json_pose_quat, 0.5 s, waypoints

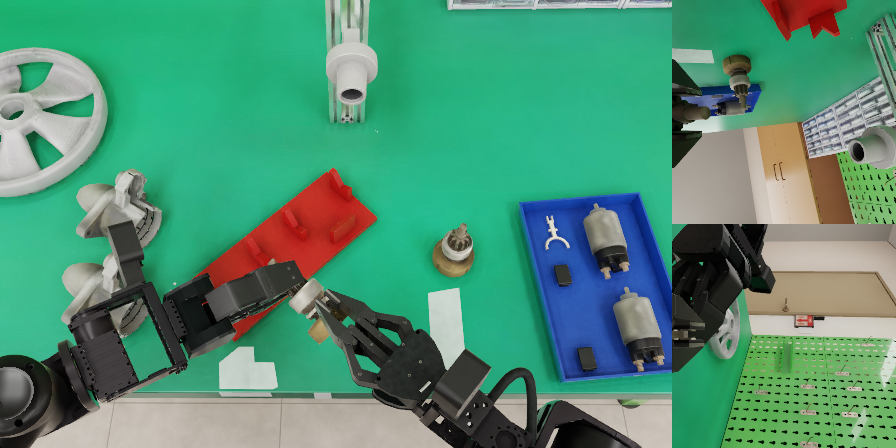R 391 28 229, 64 77 5, 77 -64 2, 8. L 440 82 187, 53 -82 -23, -8 -32 94, 28. Camera 155 3 885, 46 3 -89, 2 -100 -2
{"right": {"position": [0.391, 0.028, 0.229], "rotation": [0.300, -0.622, -0.299, -0.658], "gripper": 0.008}, "left": {"position": [0.440, 0.082, 0.187], "rotation": [0.569, 0.774, 0.129, 0.247], "gripper": 0.028}}

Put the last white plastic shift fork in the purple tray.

{"right": {"position": [0.413, -0.078, 0.246], "rotation": [0.242, -0.730, -0.253, -0.587], "gripper": 0.000}, "left": {"position": [0.441, 0.074, 0.186], "rotation": [0.559, 0.779, 0.111, 0.263], "gripper": 0.000}}
